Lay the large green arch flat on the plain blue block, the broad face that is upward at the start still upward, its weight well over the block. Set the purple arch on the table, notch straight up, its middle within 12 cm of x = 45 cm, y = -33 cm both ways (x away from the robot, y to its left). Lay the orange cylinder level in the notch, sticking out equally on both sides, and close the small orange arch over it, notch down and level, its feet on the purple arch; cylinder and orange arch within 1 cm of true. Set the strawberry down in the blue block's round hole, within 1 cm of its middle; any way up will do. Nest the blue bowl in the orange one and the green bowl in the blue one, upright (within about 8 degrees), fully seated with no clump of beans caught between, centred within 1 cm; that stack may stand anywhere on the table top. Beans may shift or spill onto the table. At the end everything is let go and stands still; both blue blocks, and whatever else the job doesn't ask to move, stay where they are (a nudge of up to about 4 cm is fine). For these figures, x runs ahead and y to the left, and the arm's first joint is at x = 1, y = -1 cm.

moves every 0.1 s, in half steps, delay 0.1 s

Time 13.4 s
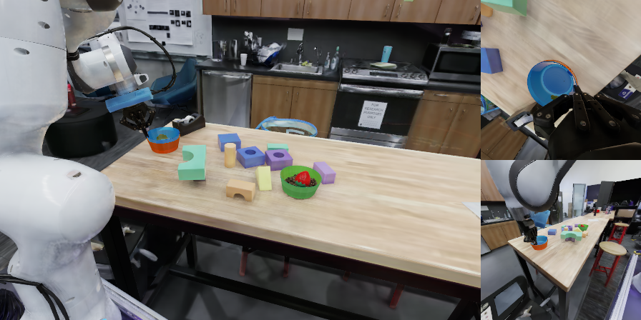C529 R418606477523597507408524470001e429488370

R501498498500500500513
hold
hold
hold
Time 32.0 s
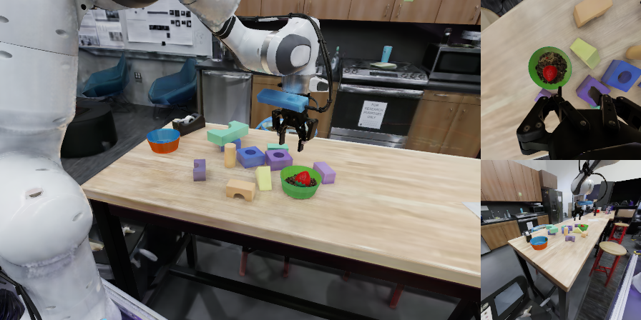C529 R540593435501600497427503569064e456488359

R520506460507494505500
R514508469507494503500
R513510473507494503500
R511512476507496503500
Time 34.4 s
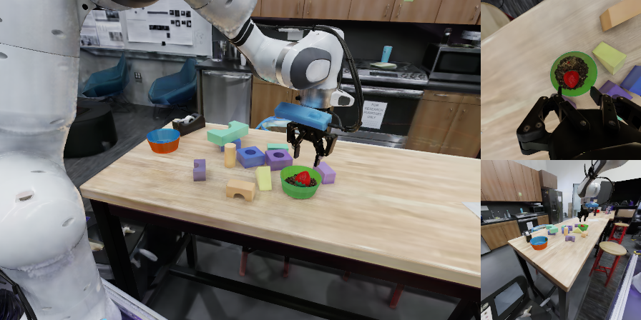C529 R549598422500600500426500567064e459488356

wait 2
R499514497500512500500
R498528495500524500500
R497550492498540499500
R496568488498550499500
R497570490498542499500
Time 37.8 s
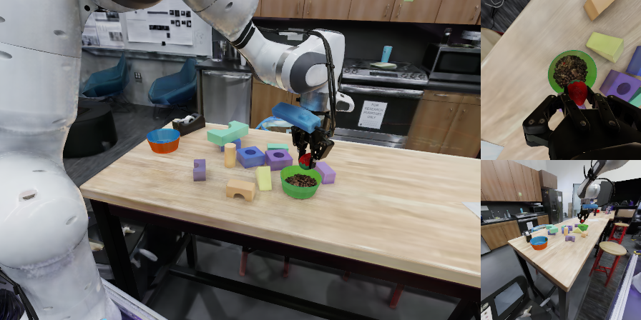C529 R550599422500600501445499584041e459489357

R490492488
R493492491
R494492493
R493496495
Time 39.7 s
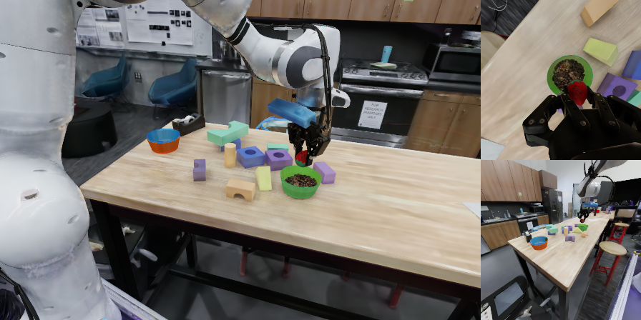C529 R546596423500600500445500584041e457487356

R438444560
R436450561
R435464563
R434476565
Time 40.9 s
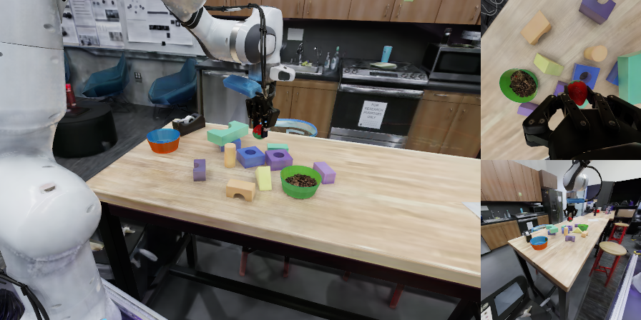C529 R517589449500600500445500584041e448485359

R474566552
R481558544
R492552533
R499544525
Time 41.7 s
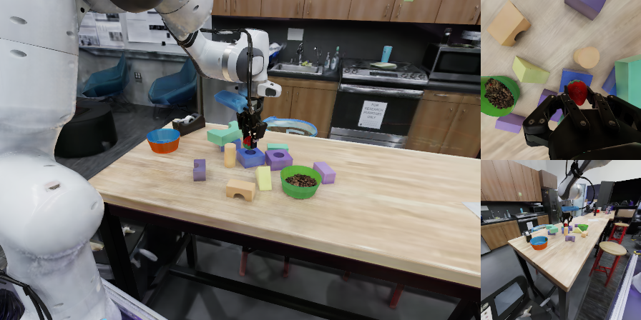C529 R510603458500600499445501584041e450489366

R504530512
R503528510
R503526510
R503520510
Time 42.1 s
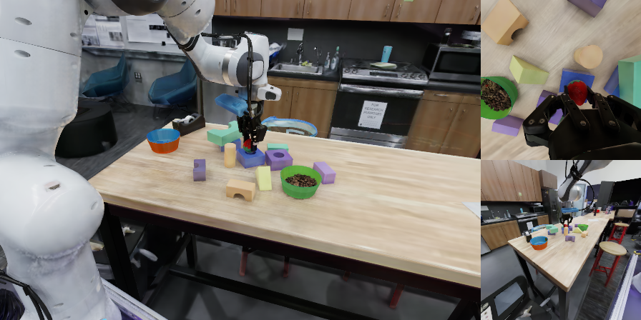C529 R510605458500600499445501584041e451490367

R503516510
R501512509
R501510509
R501510509
R501510509
R502510507
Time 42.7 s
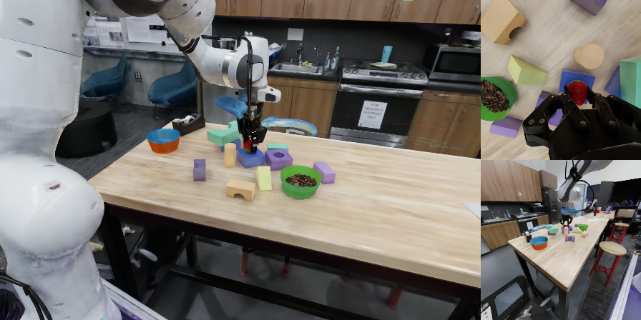C529 R510607458500600499445501584041e451491368

R502508505
R503504503
hold
hold
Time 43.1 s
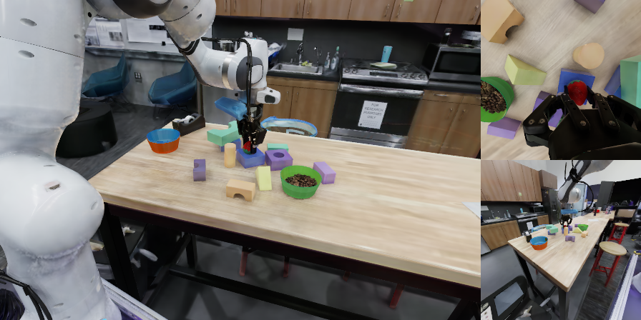C529 R510608459500600499445500584041e451491368

hold
R504498501
R504498501
hold
hold
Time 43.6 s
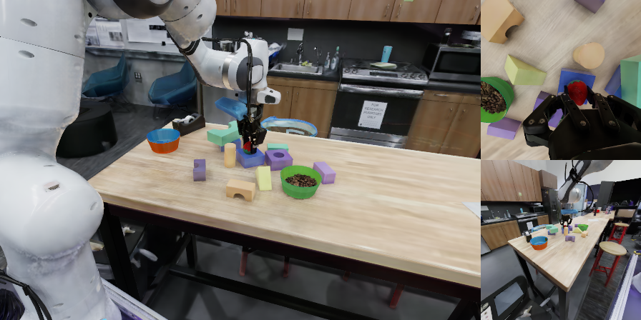C529 R510608459500600500445500584041e452491368

hold
hold
hold
hold
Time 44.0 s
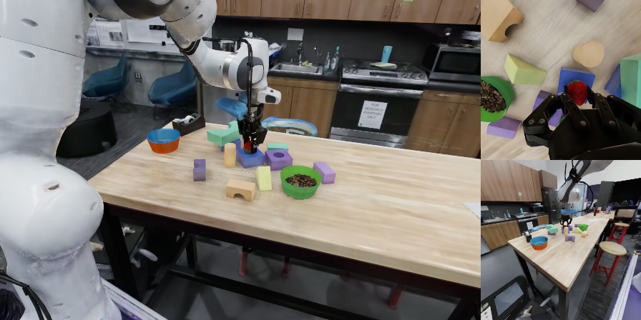C529 R510608459500600500445500584041e452491368

hold
R499500497500500500514
R499500497500500500514
R499500497500500500514
R499500497500500500508
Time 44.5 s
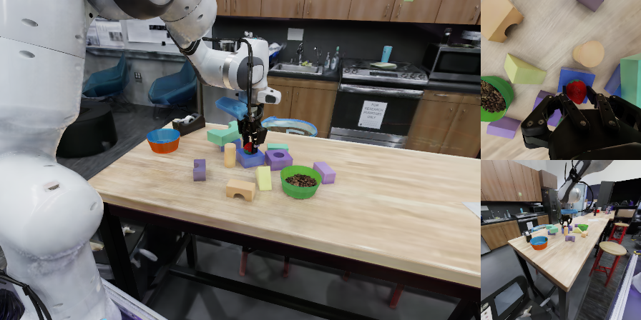C529 R510608459500600500445500584047e452491369

hold
hold
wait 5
R499478497500500500511
R499456497500500500511
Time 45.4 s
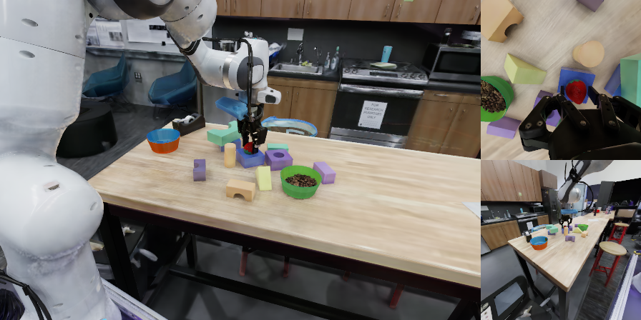C529 R510608459500600500445500584057e452491368

R502440494498500499508
R504428489
R515436478496500499500
R523448468494500498500
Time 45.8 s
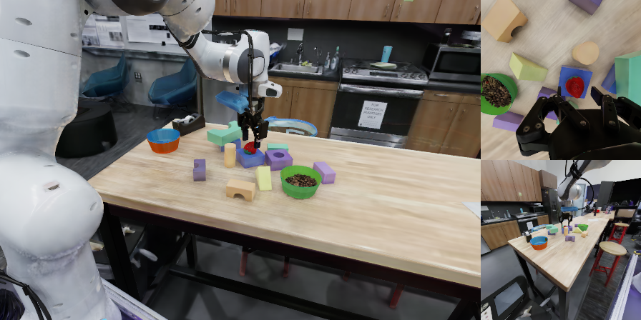C529 R511602459500600500445501584066e451490367

R540468451490500494470
R555482440486500492470
R563490432486500492473
R566492429484500492483
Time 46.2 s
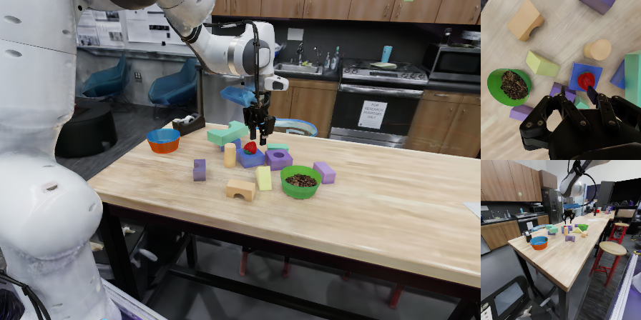C529 R518598453504600495446506584047e451489364

R563492430486500492494
R557492436485498494500
R542492452489496496500
R535494460491496496500
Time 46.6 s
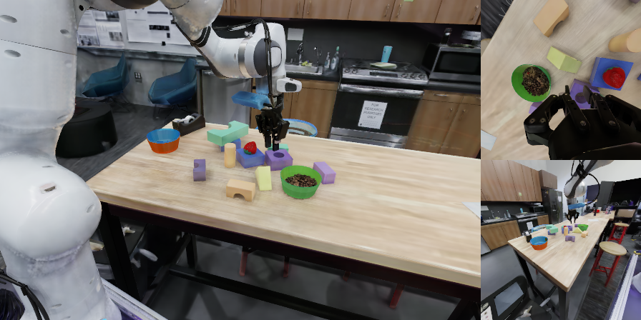C529 R527598443508599489448514584036e452489363

R530494467493494497500
R527494470492494499500
R522496472492494499500
R518496475494496500500
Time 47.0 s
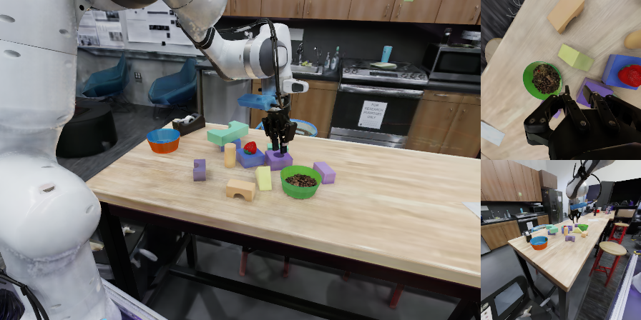C529 R533598437511598484449519584036e453488363

R515496482494496500500
R513498483496496500500
R515498484496494500500
R515498484496494500500
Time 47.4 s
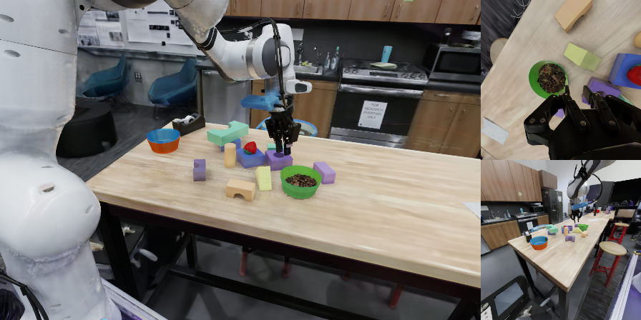C529 R535597435512598482449522583036e453488362

R514498486495494502500
R509500488495494502500
R505500493497496503500
R503500497
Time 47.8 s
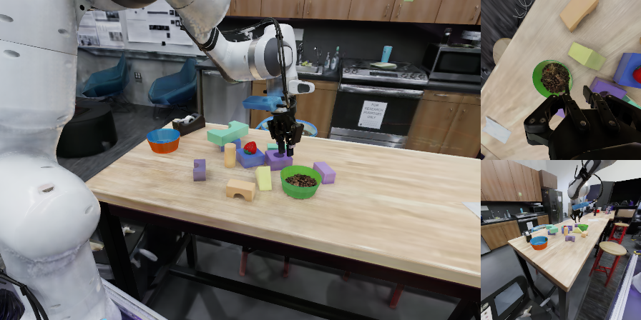C529 R536597433513597481449523583036e453488362

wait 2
R505502498
R506504496
R508532495
R509560493
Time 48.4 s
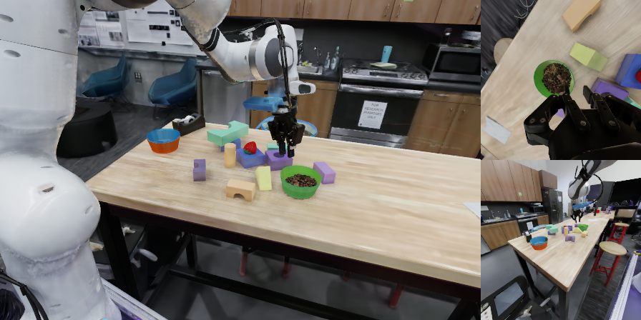C529 R537598432513597480448523582036e454489362

R508570495
R510572497
R509556499
R508538501
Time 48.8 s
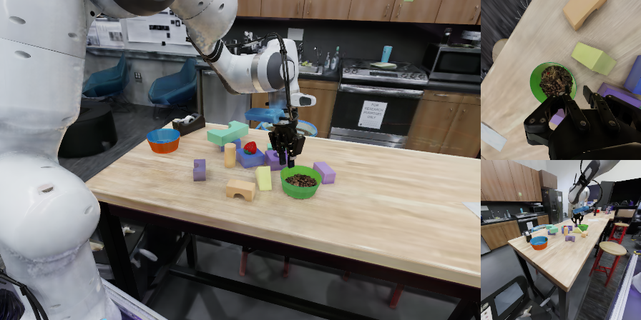C529 R538607430511597478448524582036e456491365

R506522502505496498500
R505512504505496498500
R503506503505496498464
R503502503503498497464
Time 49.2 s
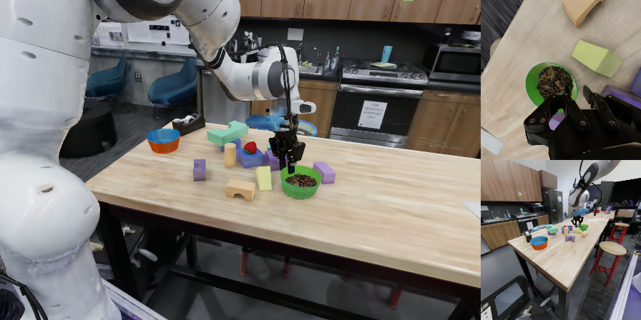C529 R538611430511597479448524582034e457492366

R503502503503498497467
R503502503503498497478
R503502503503498497488
hold
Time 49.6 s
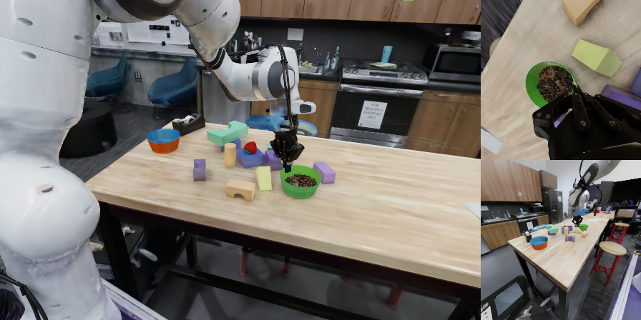C529 R538611430512597479447524582002e457492366

hold
hold
hold
hold
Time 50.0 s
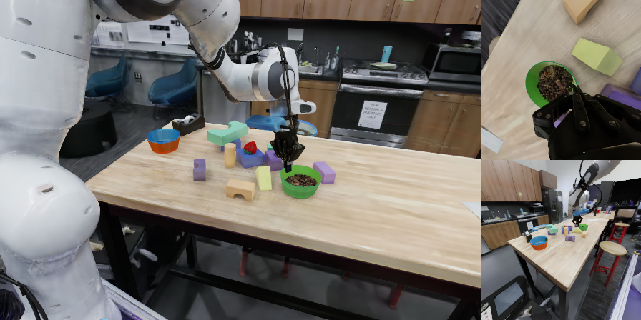C529 R539611430513597480447524582002e457492366

hold
hold
R498494499
R498484499
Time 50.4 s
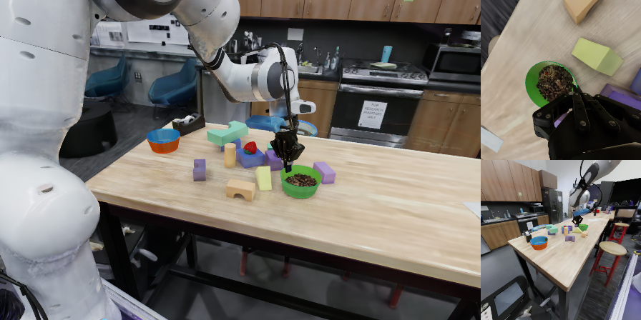C529 R539611430513597480447524582002e457492366

R498468499
R498450499
R498438499
R496428499
R493440495
R491454495
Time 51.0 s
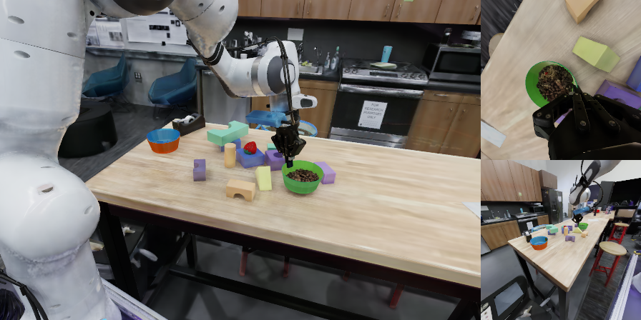C529 R540606431514597482447523582002e456491364

R491468495496502505498
R491476495496502505498
R493478495496502505498
R494480498
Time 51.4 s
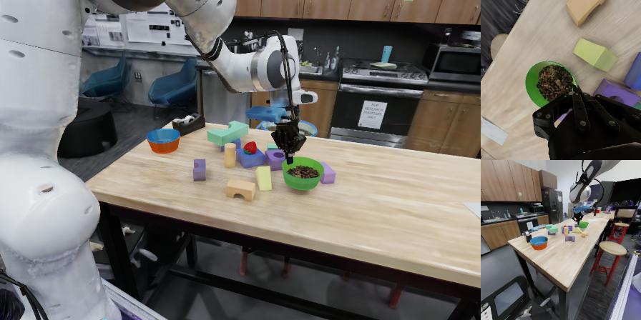C529 R539603430514597482447523582002e455490363

R496484500
R497490503
R497498503
R497504501
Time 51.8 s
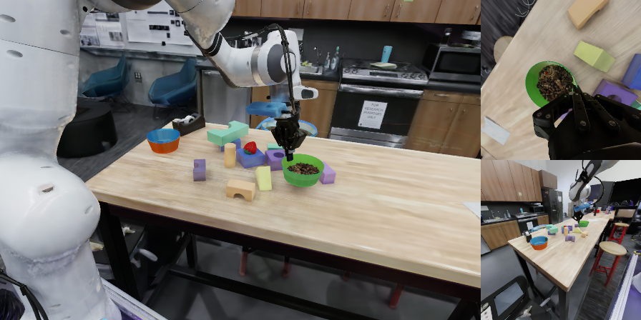C529 R539600430513597480447524581002e454489363

R500506500
R500504500
R500504500
R502504501
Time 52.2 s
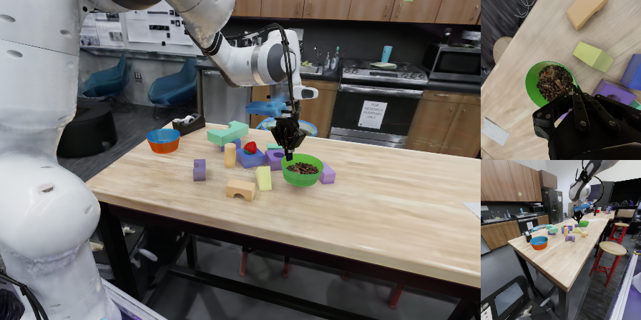C529 R538600430512597480447523582002e454489363

R502504501
R502504501
R502504501
R502504501
R488488508
R474472518
R447442533500502500498
R423414543500506500498
R403396553501510498498
R392392557501512498498
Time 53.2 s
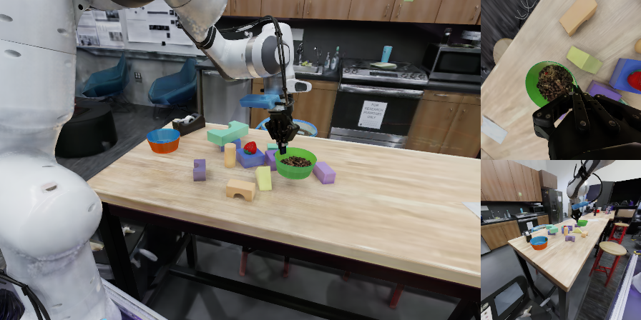C529 R532595435511597480446523581002e452488362

R396412554501512498498
R404436549501512498498
R415456542501512496498
R420474542501514498498
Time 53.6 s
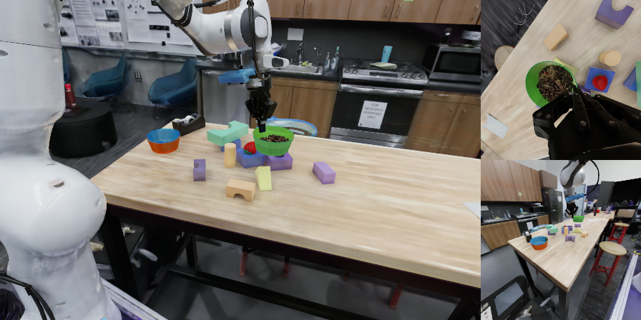C529 R518583443511597480448523582002e446485360

R420482542501514498498
R417486543499514497498
R416488545500514496498
R416488547500514496498
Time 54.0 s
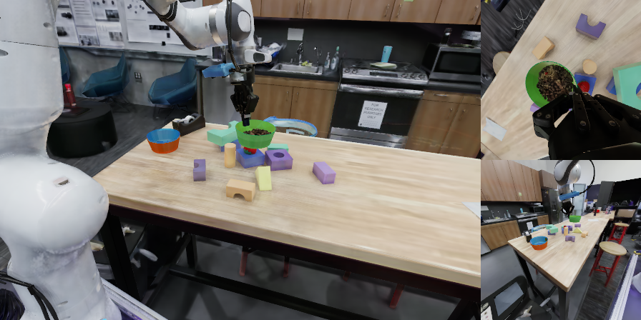C529 R504581450510597480450522584002e443485361

R417490549501514498498
R419492550501514498498
R420494551499514497498
R422498552499512497498
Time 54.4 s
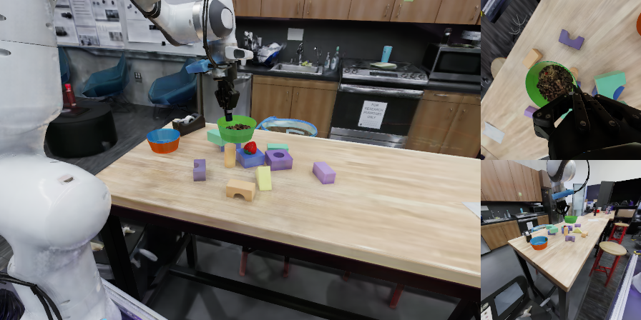C529 R491580457509598480453522585002e440485363

R421500555499512497498
R420500557499514497498
R421498555499514497498
R421498555499514497498
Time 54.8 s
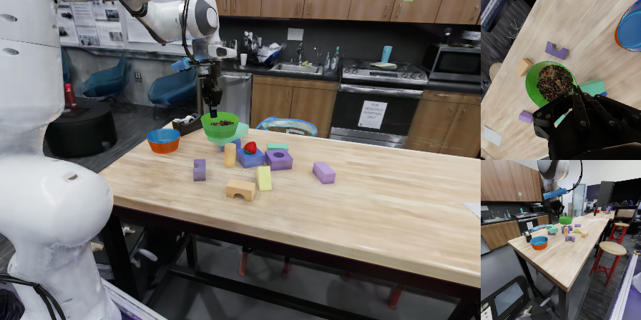C529 R478580464509597479455522587002e438486366

R420498557499514497498
R422498558499514497498
R422498558499514497498
R421498560501514498498
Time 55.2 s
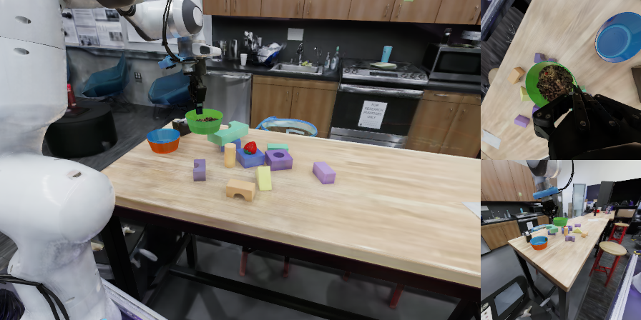C529 R467580470508597479457523588002e437488370

R422500558501514498498
R419500559501514498498
R419498559499514497498
R419498559499514497498
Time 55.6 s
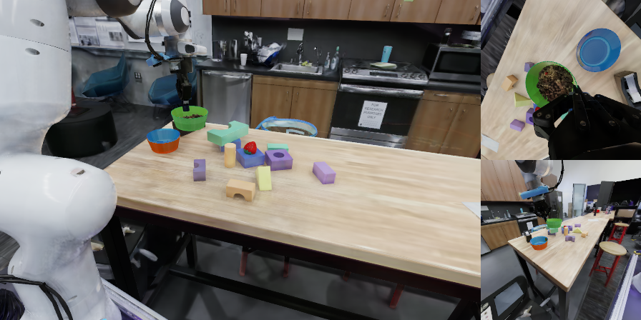C529 R453581478508598479460522589002e434492375

R419498561499514497498
R419500561499516497498
R419502561501516498498
R424512559501514498498
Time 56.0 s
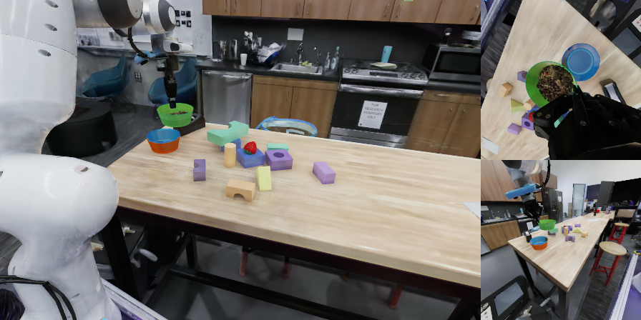C529 R442580484507597478463523590002e432495381

R429524556500514500498
R445544548498514499498
R459560540498512499498
R476572529501512498498
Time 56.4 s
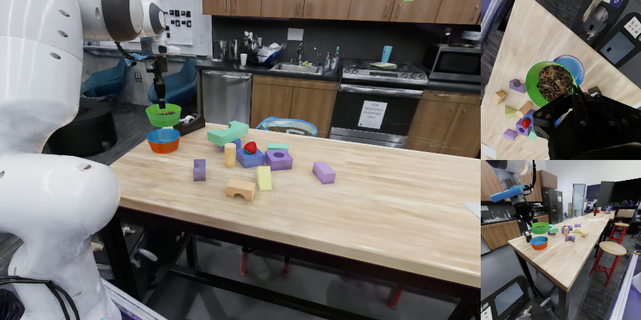C529 R430583491507597478465523591002e429501387

R487572523501510498498
R495564519503510497498
R498552516505508498498
R499542515505508498498
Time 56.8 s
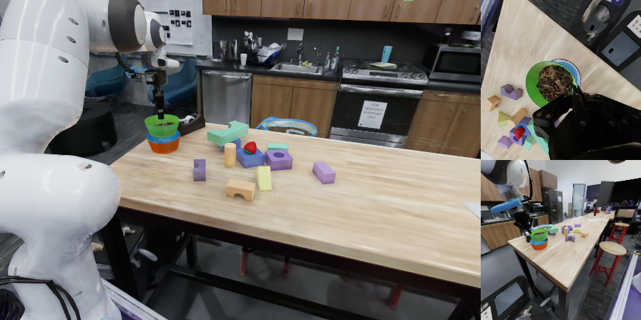C529 R427595493506597476466525591002e428507392

R500532511505508498498
R501526509505508498498
R501522509505508498498
R502522507505508498498
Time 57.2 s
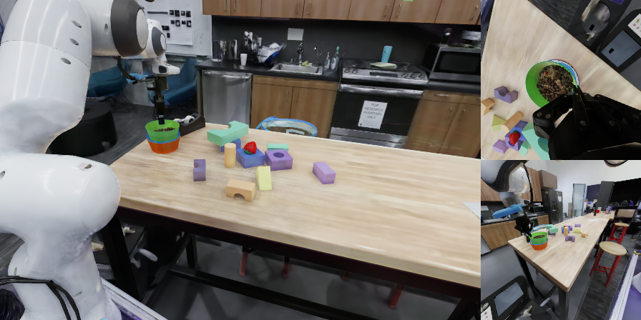C529 R427600494506597476466525591002e428508393

R502522507505508498498
R502518507506508496498
R503516508506508496498
R504514506506508496498
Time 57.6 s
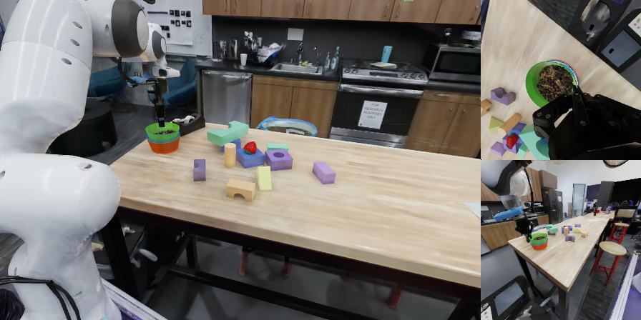C529 R427603494506597476466524591002e428509393

R504510506505508498498
R504508506503508497498
R504506506503508497498
R504504506503508497498
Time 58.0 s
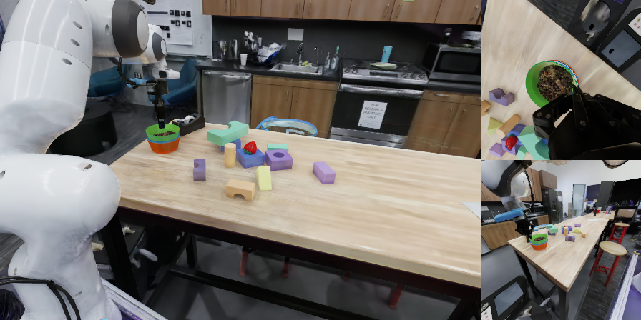C529 R427604494506597476466524591002e428509393

R503504508506508496498
R503502508506508496498
R504502506503506497498
R506502502
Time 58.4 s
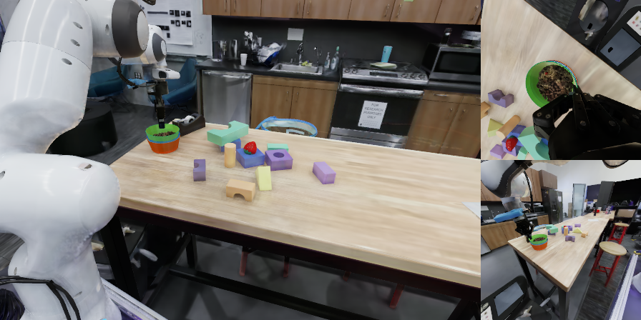C529 R427604495505597477468523592002e428509393

R506500500
R504500500
R504500500
hold
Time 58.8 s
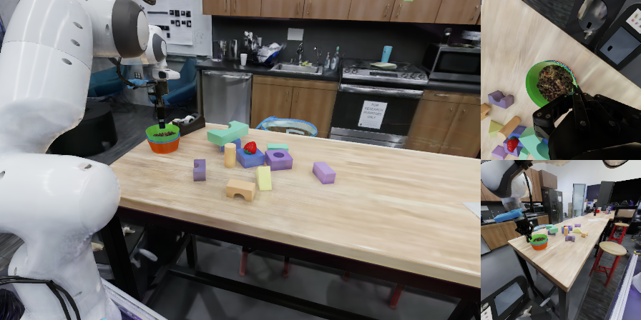C529 R427605495506597478470523593002e428509393

hold
hold
hold
hold
R498498499500500500515
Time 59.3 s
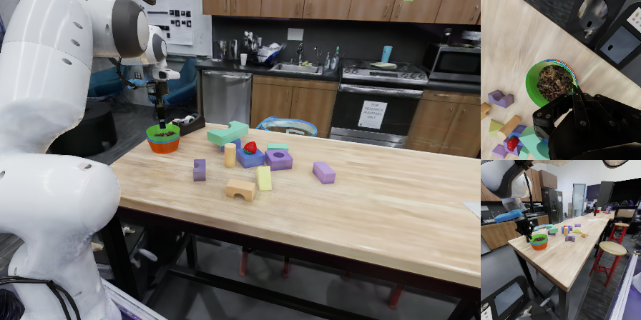C529 R427605495506597478470523592002e428509393

R498498499500500500515
R498498499500500500513
hold
hold
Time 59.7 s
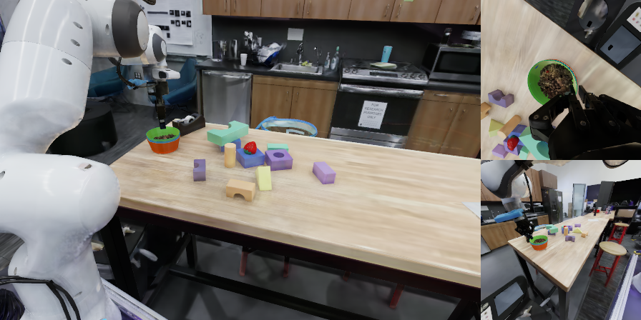C529 R427605495506597478470523592017e428509393

hold
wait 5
R499478504500500500511
R497454507500500500511
R500448504501500498508
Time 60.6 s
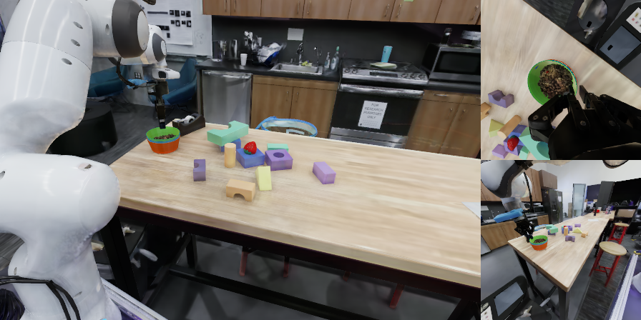C529 R427604495506597478470523593024e428509393

R503448499
R517462472503502493500
R530476449507504488500
R544490425511506483540
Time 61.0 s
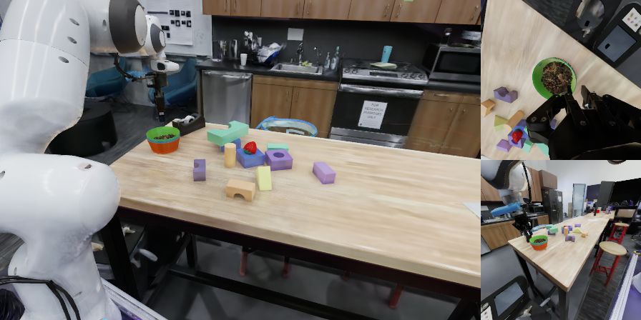C529 R428597495508598480471521593028e428506390

R552496411514508480540
R556498399515508478540
R556498393515508478540
R557498391515506478538
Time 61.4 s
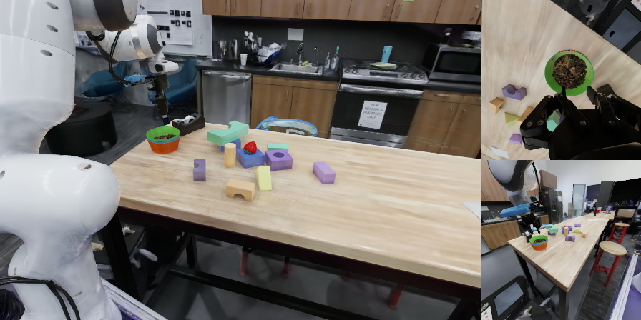C529 R435597486517597486476518595055e428496381

R554498394515506478529
R553496396517506479519
R552496398516506480510
R551496402516504480500
